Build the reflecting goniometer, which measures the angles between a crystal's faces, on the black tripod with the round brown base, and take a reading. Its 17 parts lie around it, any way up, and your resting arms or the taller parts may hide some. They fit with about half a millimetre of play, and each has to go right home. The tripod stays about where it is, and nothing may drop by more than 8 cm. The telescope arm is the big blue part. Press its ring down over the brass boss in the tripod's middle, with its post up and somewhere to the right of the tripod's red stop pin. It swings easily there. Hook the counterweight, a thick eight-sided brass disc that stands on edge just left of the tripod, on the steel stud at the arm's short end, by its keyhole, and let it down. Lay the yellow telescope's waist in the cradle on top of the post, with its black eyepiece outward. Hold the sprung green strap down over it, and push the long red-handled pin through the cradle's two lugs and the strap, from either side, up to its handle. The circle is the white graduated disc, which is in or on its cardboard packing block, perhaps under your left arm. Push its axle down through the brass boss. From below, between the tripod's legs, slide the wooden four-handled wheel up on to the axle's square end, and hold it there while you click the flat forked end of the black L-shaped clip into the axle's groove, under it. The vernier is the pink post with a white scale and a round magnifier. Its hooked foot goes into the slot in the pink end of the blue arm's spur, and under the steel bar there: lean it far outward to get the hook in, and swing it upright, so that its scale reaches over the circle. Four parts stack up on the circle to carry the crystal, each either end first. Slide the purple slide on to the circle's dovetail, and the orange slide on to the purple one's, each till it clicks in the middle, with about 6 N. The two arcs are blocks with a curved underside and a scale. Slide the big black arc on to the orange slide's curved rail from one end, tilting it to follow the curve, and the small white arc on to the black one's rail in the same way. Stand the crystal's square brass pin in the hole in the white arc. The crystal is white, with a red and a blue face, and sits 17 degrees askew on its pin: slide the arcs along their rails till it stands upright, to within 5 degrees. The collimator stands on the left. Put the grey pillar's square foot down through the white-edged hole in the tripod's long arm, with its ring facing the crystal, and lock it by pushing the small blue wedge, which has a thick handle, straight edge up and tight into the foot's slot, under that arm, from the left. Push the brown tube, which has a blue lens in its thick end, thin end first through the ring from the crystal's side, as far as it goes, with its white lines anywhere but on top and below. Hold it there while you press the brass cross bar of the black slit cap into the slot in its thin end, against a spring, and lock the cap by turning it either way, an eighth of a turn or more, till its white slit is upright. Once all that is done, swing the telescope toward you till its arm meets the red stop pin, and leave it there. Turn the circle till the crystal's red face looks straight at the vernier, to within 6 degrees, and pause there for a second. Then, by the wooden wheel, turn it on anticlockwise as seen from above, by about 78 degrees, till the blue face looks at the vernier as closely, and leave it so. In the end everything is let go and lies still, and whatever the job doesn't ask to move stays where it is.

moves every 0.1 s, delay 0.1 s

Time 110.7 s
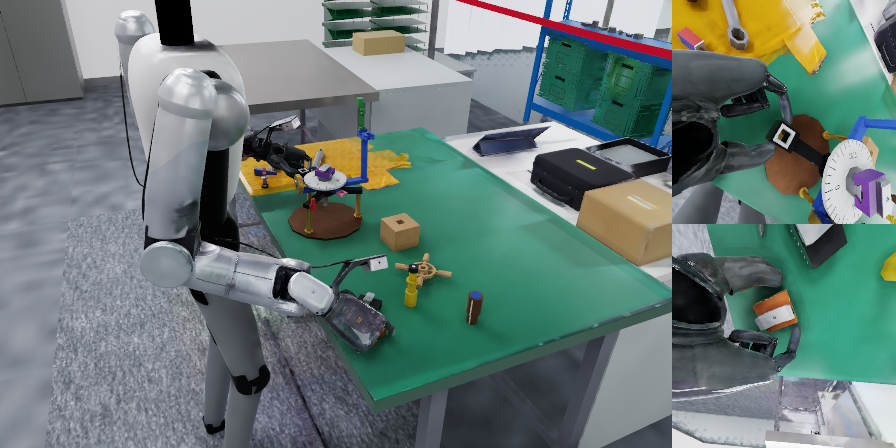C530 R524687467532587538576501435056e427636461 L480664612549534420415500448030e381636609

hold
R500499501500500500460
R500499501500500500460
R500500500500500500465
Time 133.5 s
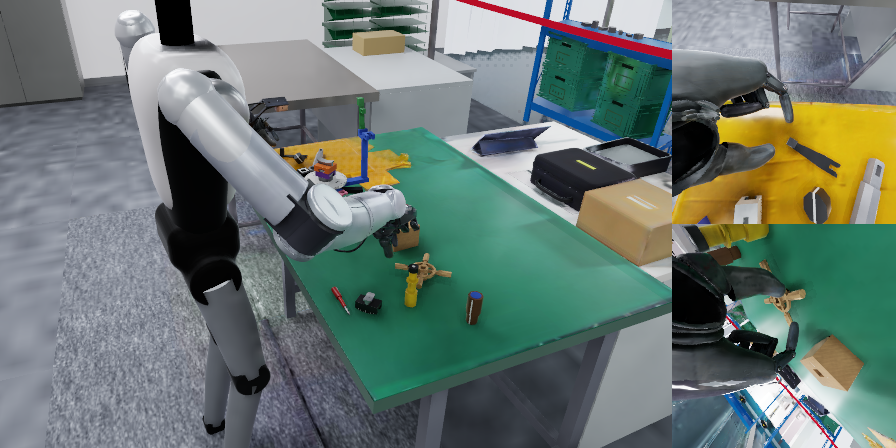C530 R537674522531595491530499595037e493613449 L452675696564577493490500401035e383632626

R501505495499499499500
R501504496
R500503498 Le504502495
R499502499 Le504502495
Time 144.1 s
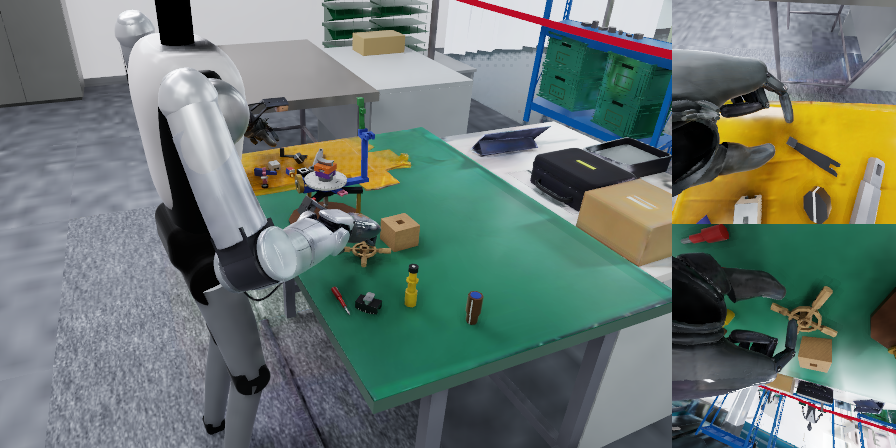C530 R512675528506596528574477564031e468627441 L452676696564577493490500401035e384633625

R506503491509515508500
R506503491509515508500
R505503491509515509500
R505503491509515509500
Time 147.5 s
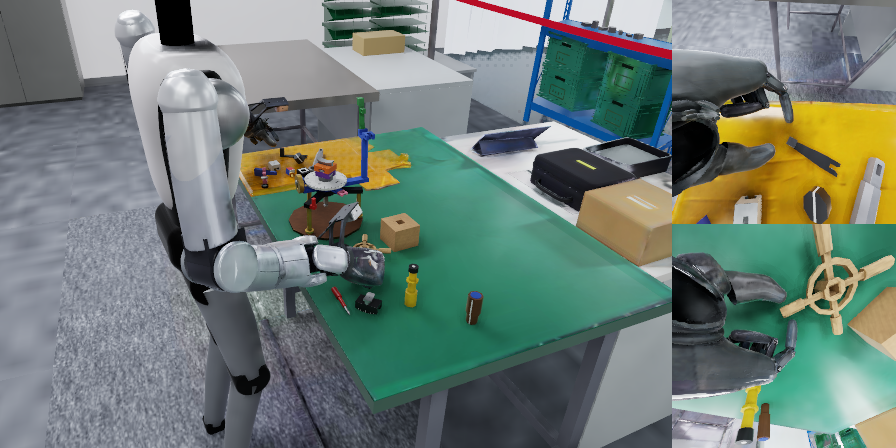C530 R520685523505577564600500492026e451635452 L452676696564577493490500401035e384633625

R500502503
hold
hold
hold
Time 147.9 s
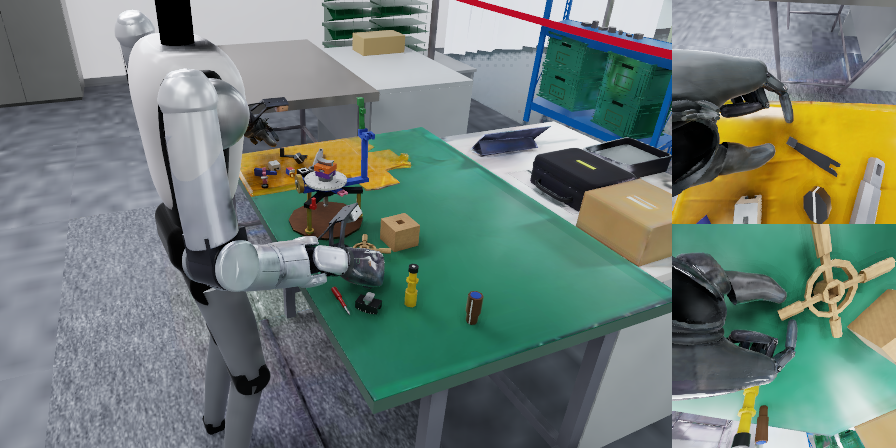C530 R520686523505577564600501492026e451635452 L452676696564577493490500401035e384633625

hold
R500499501500500500476
R500499500500500500476
R500499500500500500492
R500499500500500500492
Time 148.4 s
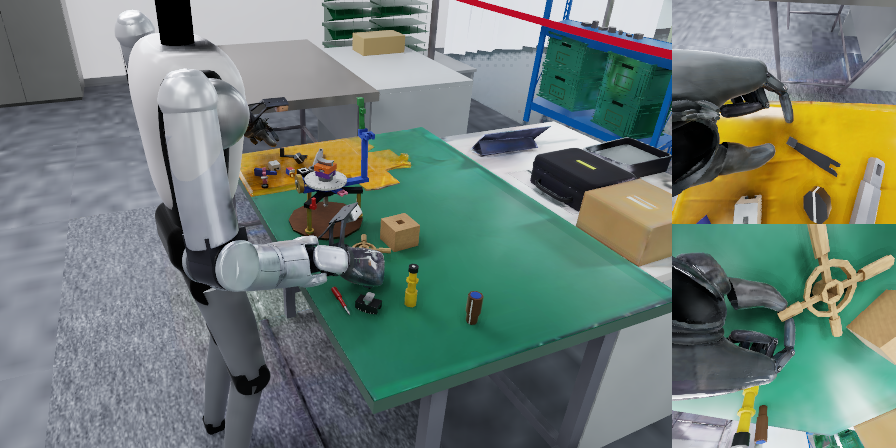C530 R520686523505577564600500492012e451635452 L452676696564577493490500401035e384633625

R500500500500500500492
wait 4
R500486502500498500492
R500472504500497500492
R502457511500490500492
R502451517500484500492
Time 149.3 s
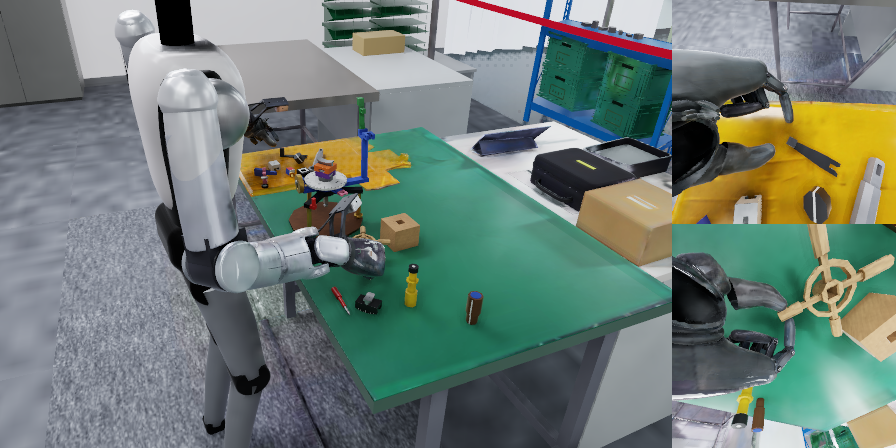C530 R520678525501577564600502497012e453634450 L452676696564577493490500401035e384633625

R505457520501482498492
R504469521501481498492
R504497521501481498492
R505515520501483498492
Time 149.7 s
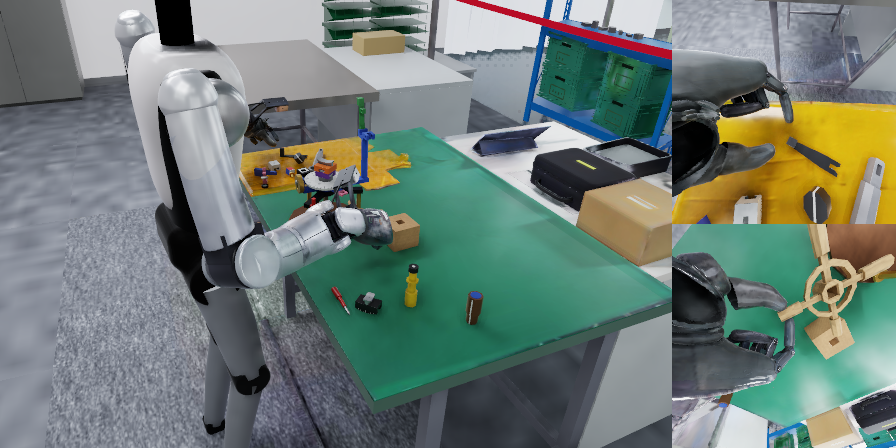C530 R520665534485576563597501523012e462632448 L452676696564577493490500401035e384633625

R503518512499490500492
R503513510500493500492
R501515508500494500492
R501515507500495500492
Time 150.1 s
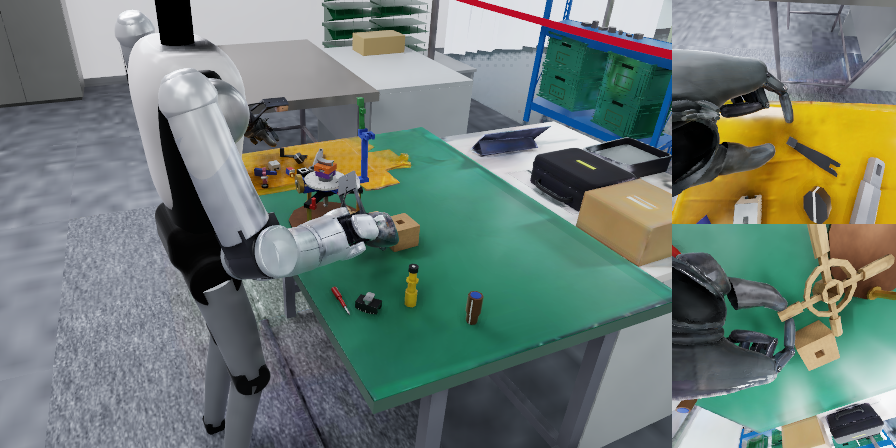C530 R521672539476576560593500538012e469631453 L452676696564577493490500401035e384633625

R501512507500495500492
R501510505500496500492
R501507505
R501506504500498500492
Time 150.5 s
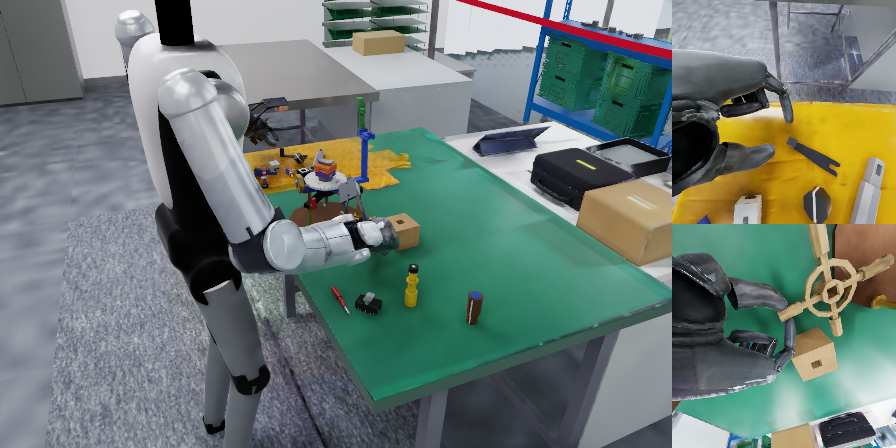C530 R521677541472576558590500543012e472630457 L452676696564577493490500401035e384633625

R500504503
R500504502500498500492
R500505503
R501504503500498500492
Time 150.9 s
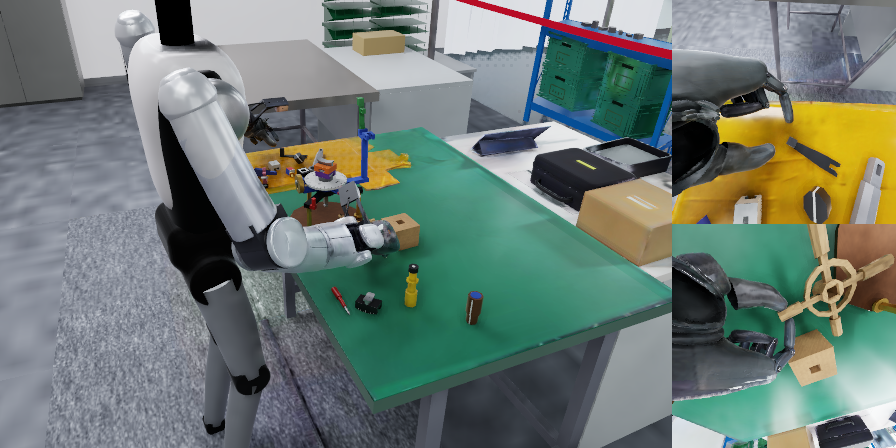C530 R521679542471577557589500546012e473630460 L452676696564577493490500401035e384633625

R500503503
R500501502
hold
hold
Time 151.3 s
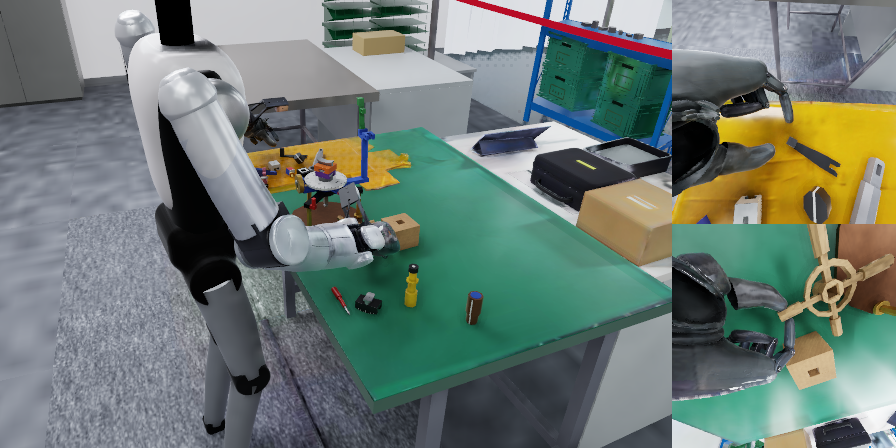C530 R521680542470577557588500547012e473630461 L452676696564577493490500401035e384633625

hold
R497502506501501500492
R492505511501502499492
R488506514501502500492
R487506515500502500492
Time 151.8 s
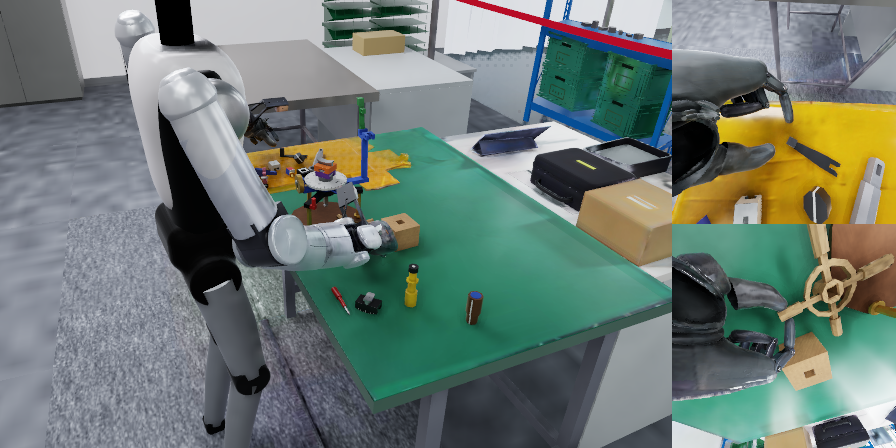C530 R519681546472576559589498545012e472631463 L452676696564577493490500401035e384633625

R488504517
R487502519
R487501519
R487500519
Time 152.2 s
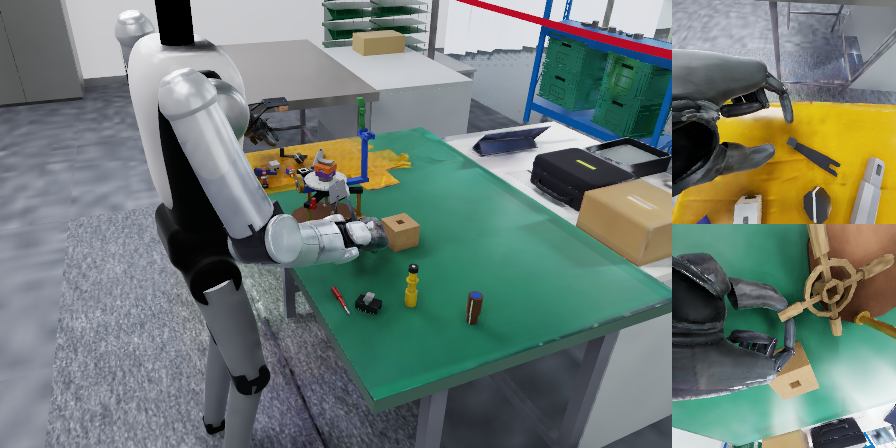C530 R515682552473576559590498544012e469632467 L452676696564577493490500401035e384633625

R487501519
R487501519
R487500519
R488500520
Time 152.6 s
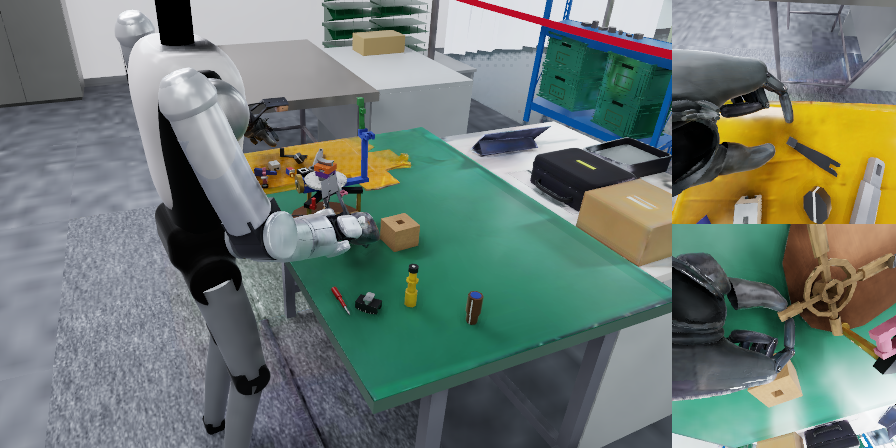C530 R510682561473576558590498544012e467633473 L452676696564577493490500401035e384633625

R489500518
R491500515
R493500512
R496500507
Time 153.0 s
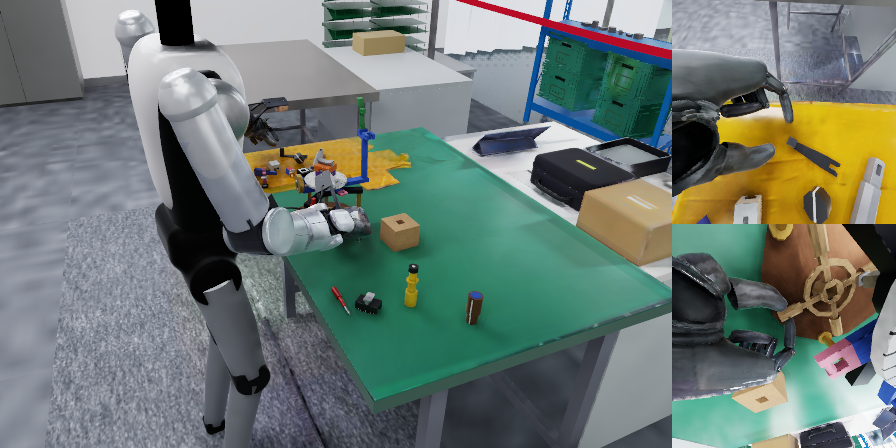C530 R506682566473576559590498544012e466633477 L452676696564577493490500401035e384633625

R496500506
R497500505
R496500506
R497500505
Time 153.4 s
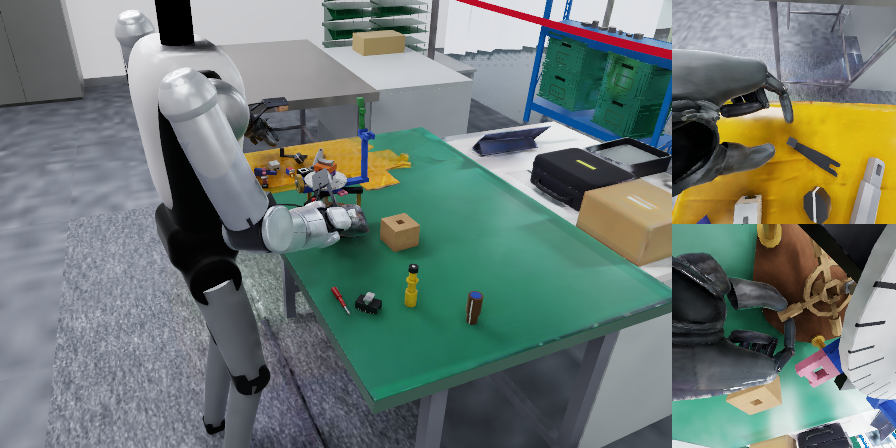C530 R505682569473576559590498544012e465633479 L452676696564577493490500401035e384633625

R497500505
R498500504
R498500504
R498500504
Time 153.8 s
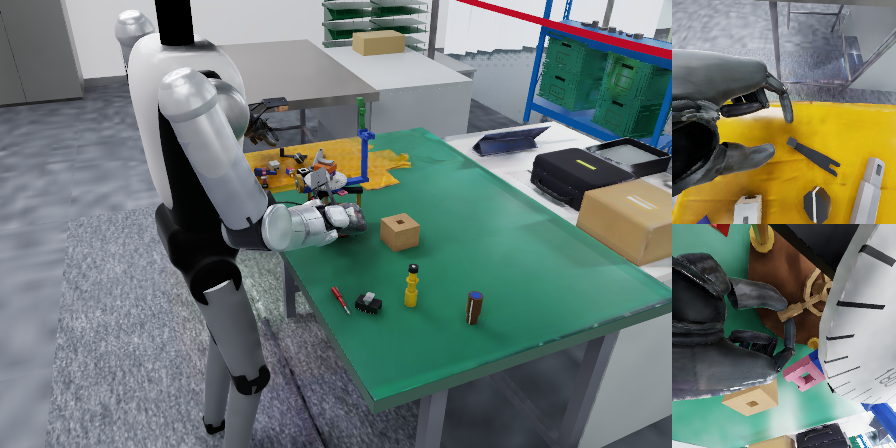C530 R504682571473576559590498544012e464633480 L452676696564577493490500401035e384633625

R499501502
hold
hold
hold
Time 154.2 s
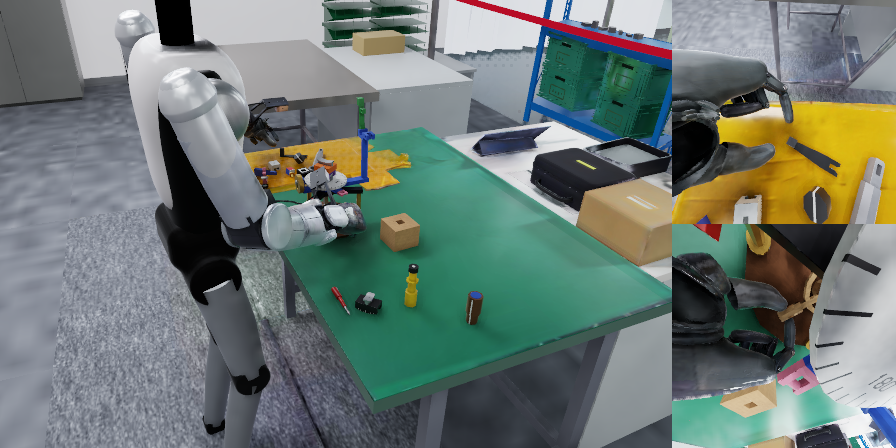C530 R503682571473576559590498544012e464633481 L452676696564577493490500401035e384633625

hold
R499499501
R499499501
R499498501
R499497501
R499497500
R500497499
R501498499500499500493
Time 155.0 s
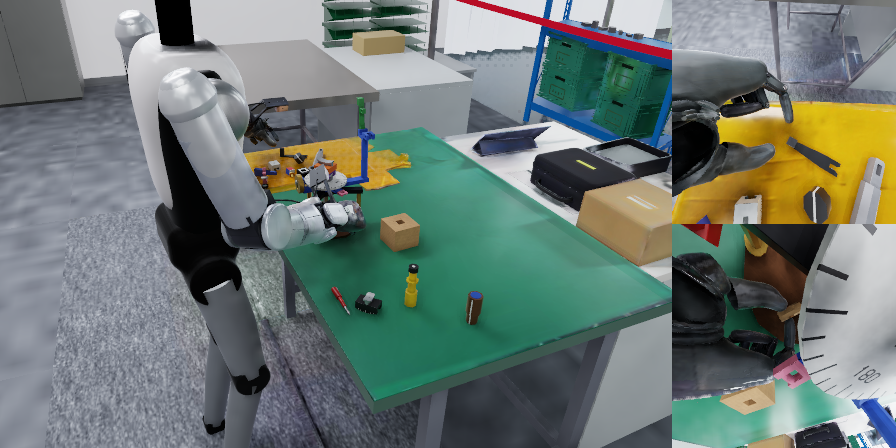C530 R503681572473576559590498544012e464633481 L452676696564577493490500401035e384633625

R502498500500497500493
R500498499500501500493
R498498498501507500493
R497498499501504501493
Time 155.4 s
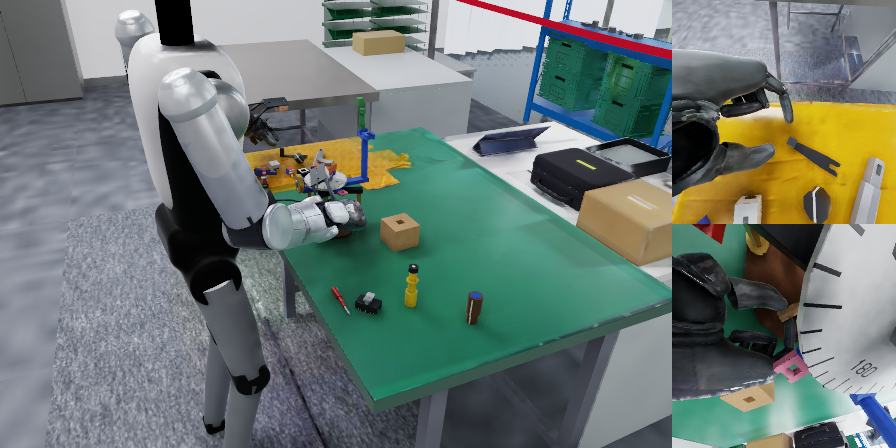C530 R503680572474576559590498543012e465633480 L452676696564577493490500401035e384633625

R499498501501498501493
R502496501501497501493
R501496500
R500496499
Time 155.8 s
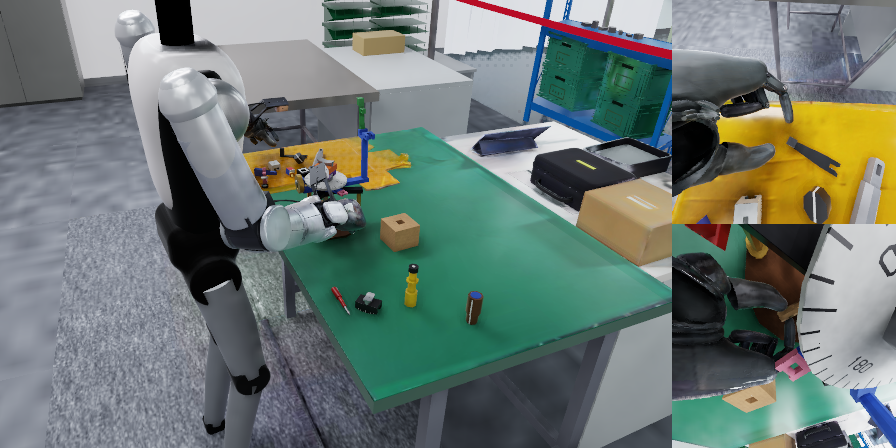C530 R503679572473575560590498544012e464634480 L452676696564577493490500401035e384633625

R500496499
R500497499
R500497499
hold
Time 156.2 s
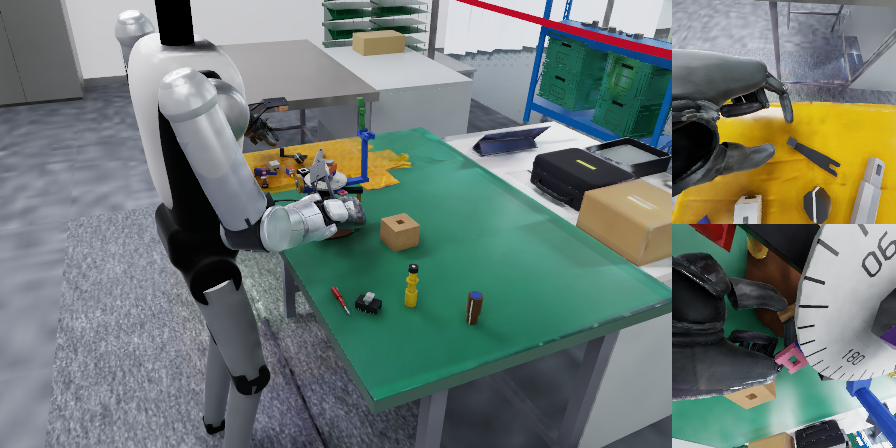C530 R503678572472575560590498544012e464634479 L452676696564577493490500401035e384633625

hold
hold
hold
R500499500
R500498500501500501493
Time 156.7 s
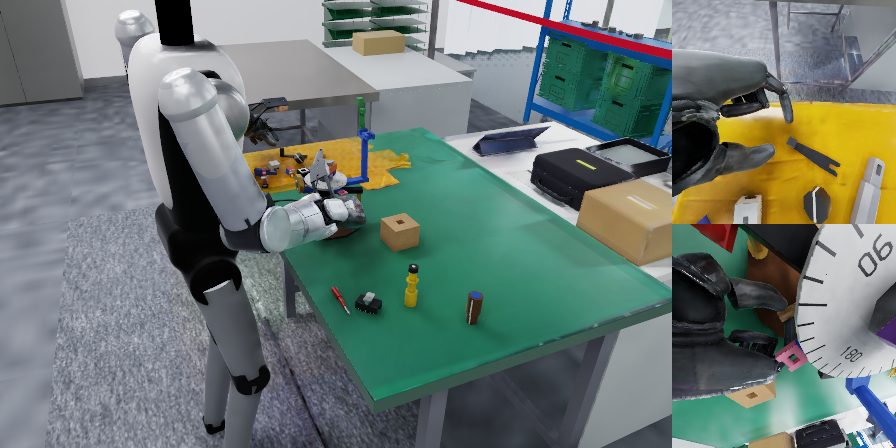C530 R503677572472575560590498544011e464634479 L452676696564577493490500401035e384633625

R500496500500500501493
R500496500498500501493
R500496500500500500493
R500496500503500499493
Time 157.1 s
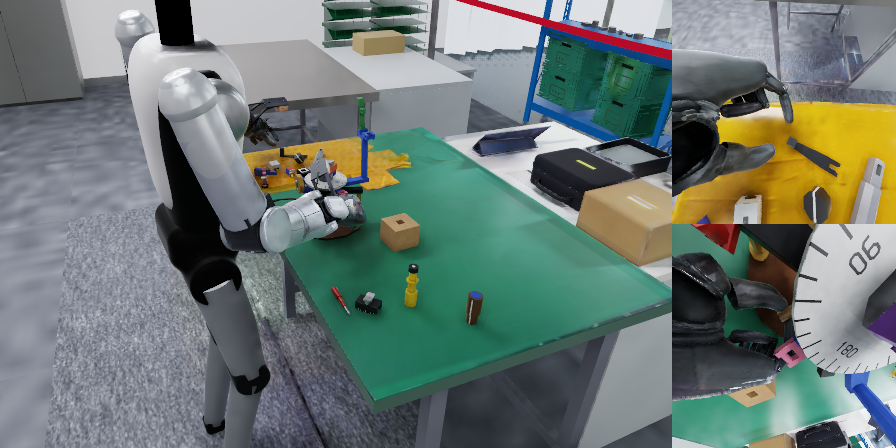C530 R503676572471575559590500544011e464634478 L452676696564577493490500401035e384633625

R500496500502500498493
R500496500500500498493
R500495501
R500496500499500501493
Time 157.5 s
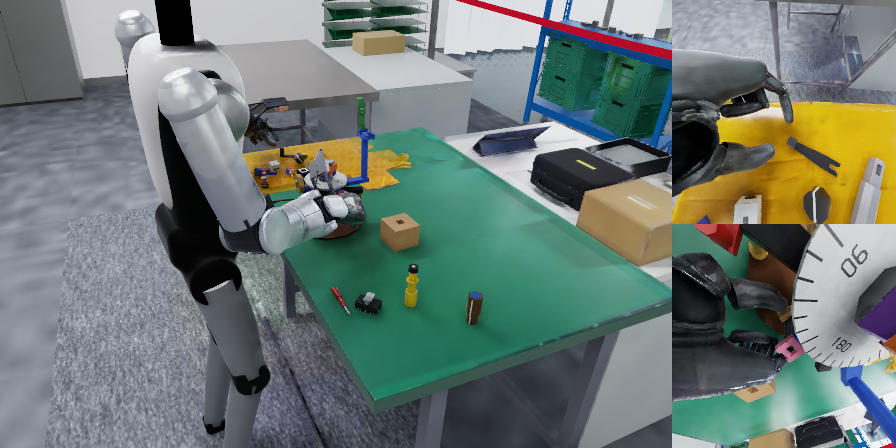C530 R503675572473575561590497543011e464634478 L452676696564577493490500401035e384633625

R499498500
hold
hold
hold
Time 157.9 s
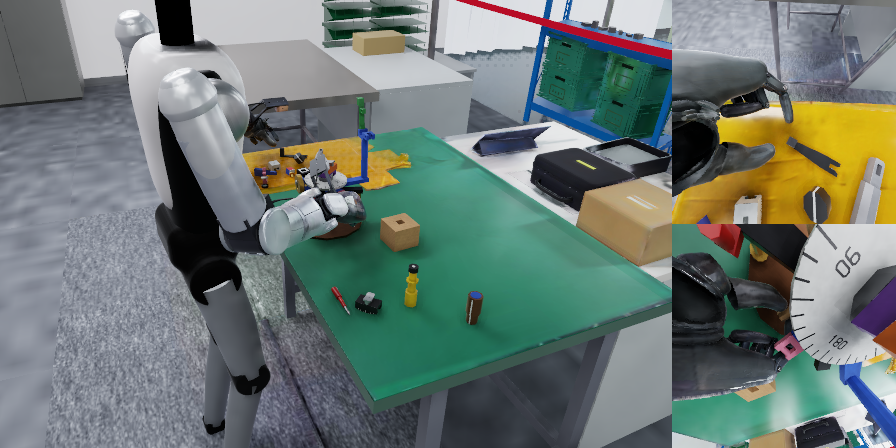C530 R503674572472575560590499543011e464634477 L452676696564577493490500401035e384633625

R500499500
R500498500501500500493
R500497500500500501493
R500496500499500501493
R500496500
R500496501502500499493
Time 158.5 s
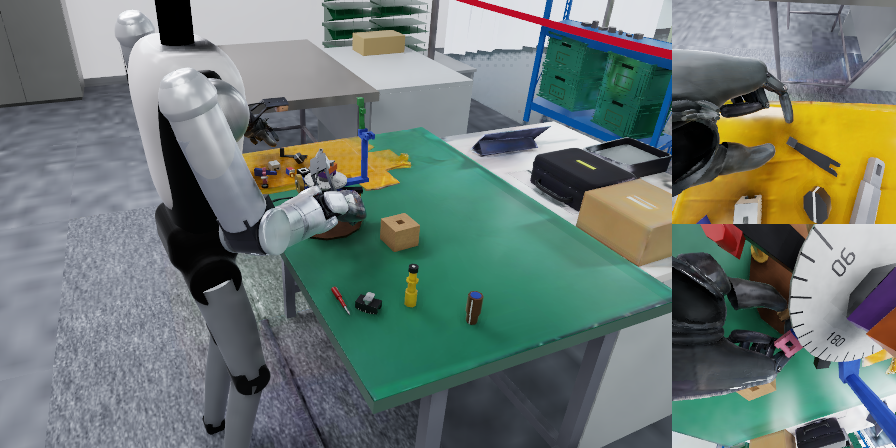C530 R503673572472575560590500543011e464634477 L452676696564577493490500401035e384633625

R500496500
R500497500501500498493
R500496500
R500497500499500500493
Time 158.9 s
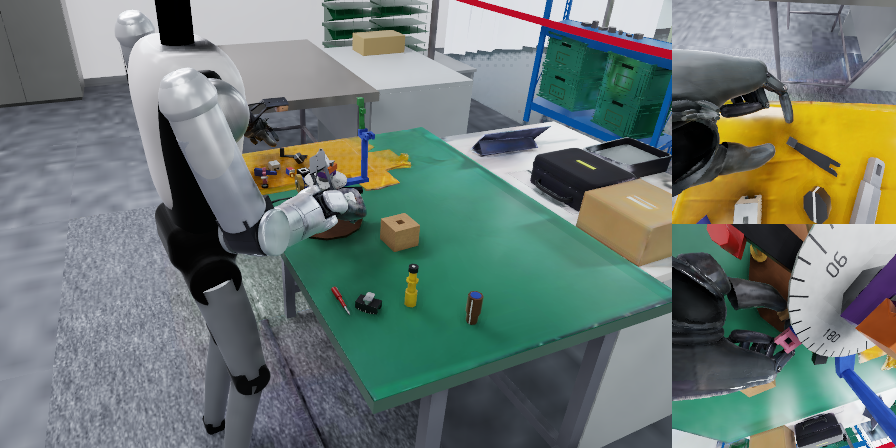C530 R503671572473575561590497543011e463634476 L452676696564577493490500401035e384633625

R500498500
hold
hold
hold
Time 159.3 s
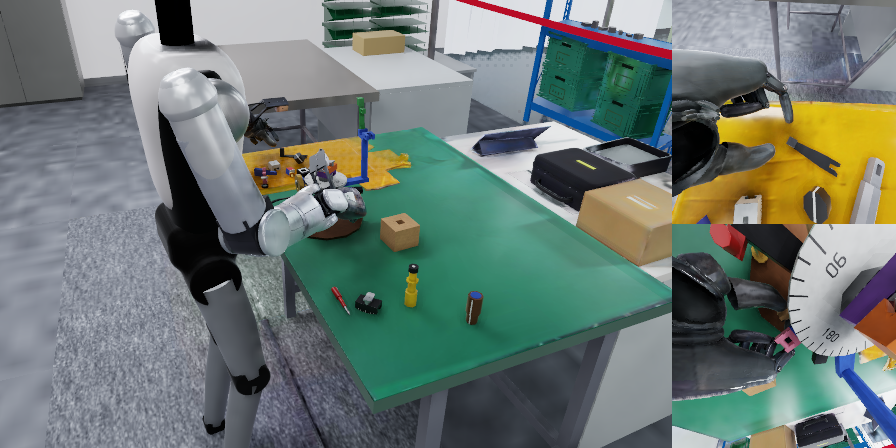C530 R503671571473575560590498543011e463634476 L452676696564577493490500401035e385632625

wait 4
L504507499501500501489
L508512499501500501489
L508510498
L506508500
L505508500
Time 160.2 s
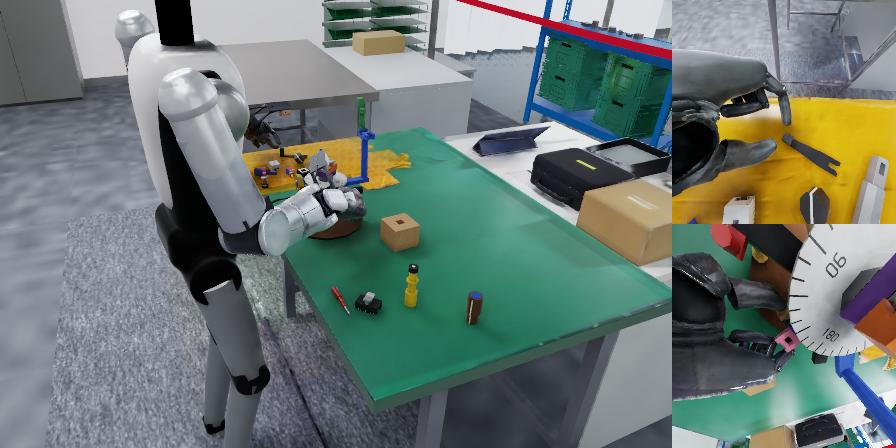C530 R503671571473575560590498543011e464634476 L455679696563577494490500401023e387632625

L506508499
L505506499
L504505500
L503504500500499501500
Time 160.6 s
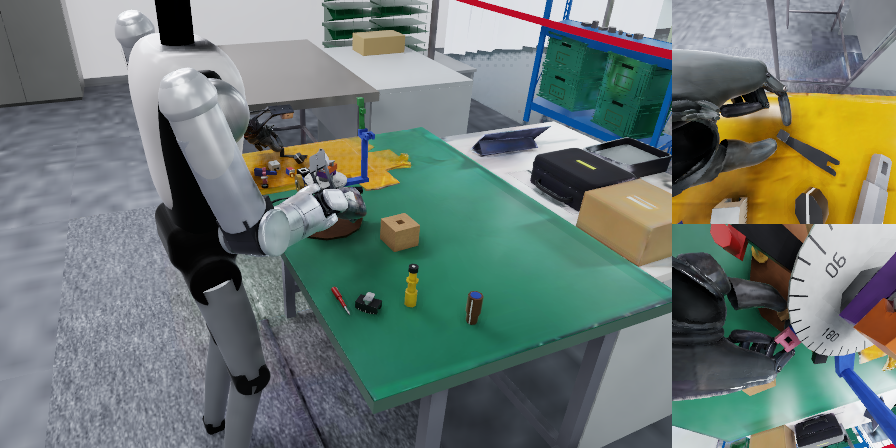C530 R503671571473575560590498543011e464634476 L456682696563577494490500401023e390631626

L504504500
L504505499
L503504499
L502502500
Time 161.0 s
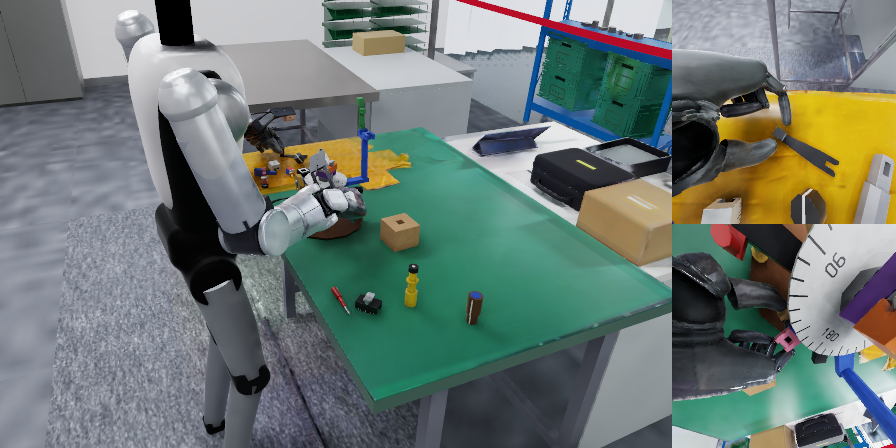C530 R503671571473575560590498543011e464634476 L458684696563578494491500400023e391631627

hold
hold
hold
hold
L500500500500500500477
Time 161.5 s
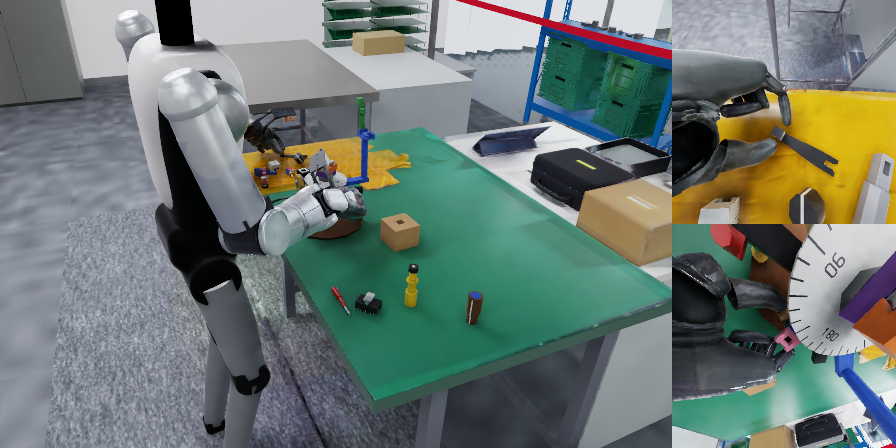C530 R503671571473575560590498543011e464634476 L458684696563578494491500400023e392631627

L499500500500500500477
L499500500500500500493
L500500500500500500493
L500500500500500500493
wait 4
L500488500
L500476500
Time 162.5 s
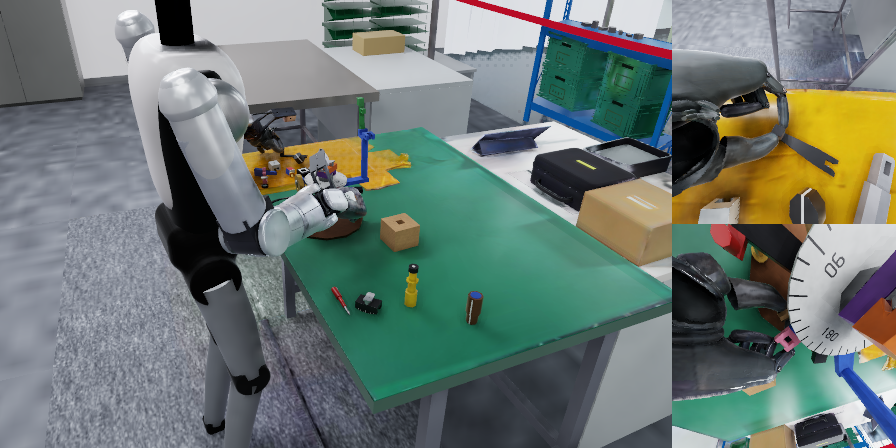C530 R503671571473575560590498543011e464634476 L458683696563578494491500400010e391631627

L504471492500505499493
L507472484500509500493
L512481476500513500493
L515489471500517499493
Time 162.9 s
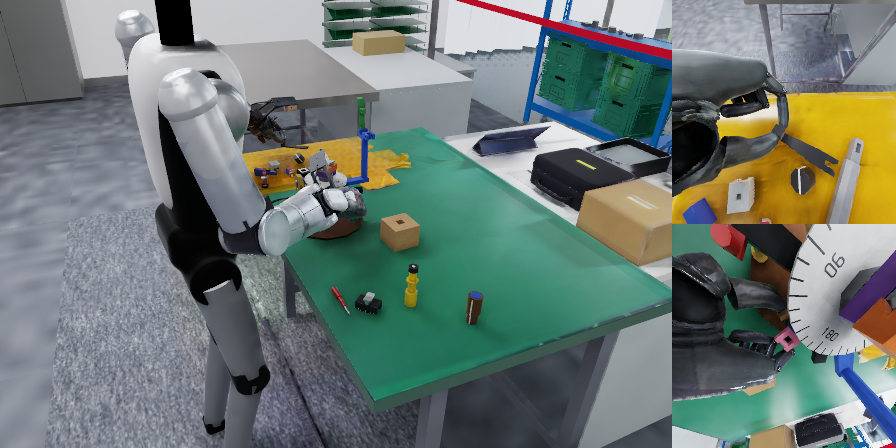C530 R503671571473575560590498543011e464634476 L460673691562578488482500402010e387632625

L510496480500511500493
L509496481500511500493e502502495
L514495473500515500493e503501495
L511496480499510499493
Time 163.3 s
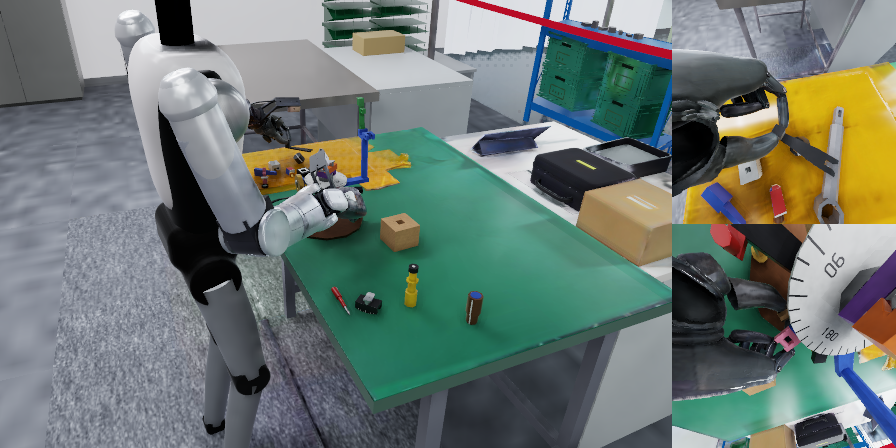C530 R503671571473575560590498543011e464634476 L465670682558578476463500407010e386633624

L511496480500511500493
L514495473500516500493
L511495480500511500493
L511495481500511500493
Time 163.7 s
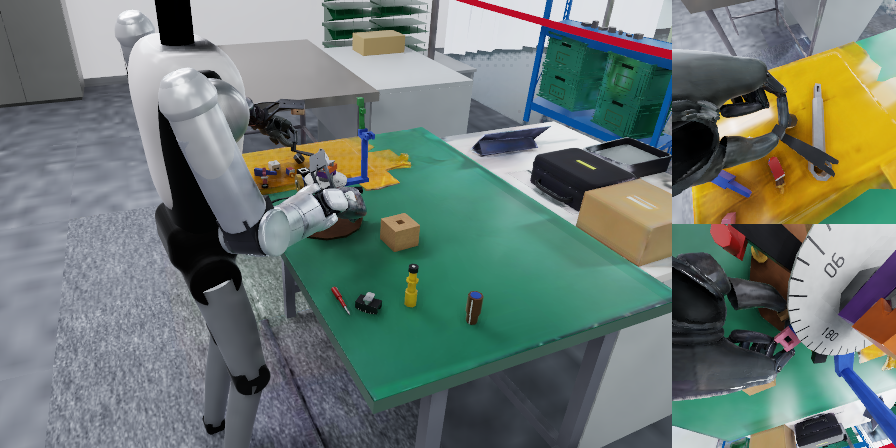C530 R503671571473575560590498543011e464634476 L470669672553578466447499415010e386633624

L515495474500515499493
L511495481500511499493
L511496481500511500493
L514497474500516500493
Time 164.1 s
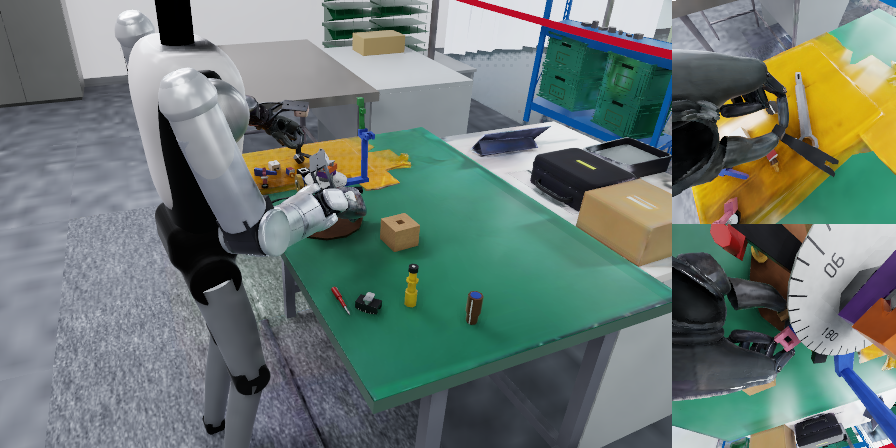C530 R503671571473575560590498543011e464634476 L475668664547577458433500425010e387632625

L511498481500511500493
L510499482500511500493e509498501
L514500474500515500493
L513499479499511500493
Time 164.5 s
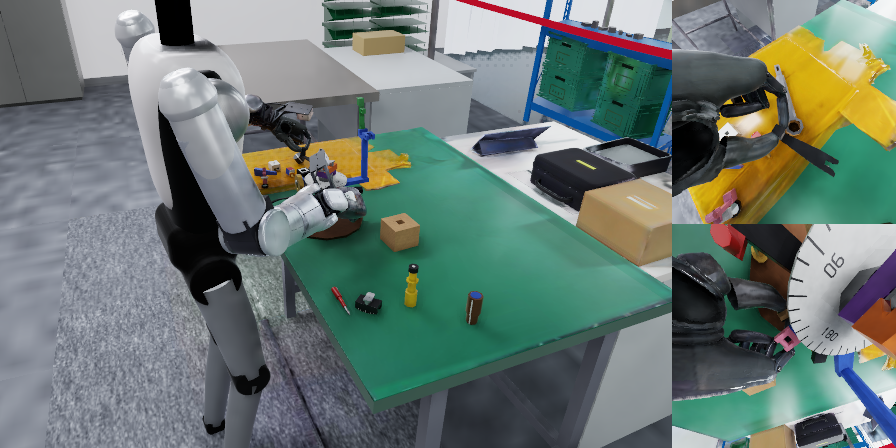C530 R503671571473575560590498543011e464634476 L479667654538577449420500439010e390631626

L512501480500511500493
L515503473500515500493
L511502480500511500493
L511501482500511500493
